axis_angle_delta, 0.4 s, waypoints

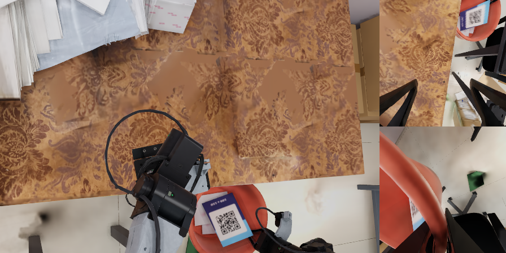R 68 -417 -91, 22 17 -96, -51 -82 -27, 17. L 260 -49 134, 3 -33 -94, -99 -15 2, 98. Camera 299 195 856, 9 -41 -91, -5 -91 41

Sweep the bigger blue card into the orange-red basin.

right position: -3.2 -5.2 -0.1; rotation: 0.84 0.50 0.21 5.2; gripper: 0.0
left position: 0.6 0.2 0.3; rotation: -0.35 -0.72 0.60 1.5; gripper: 9.8
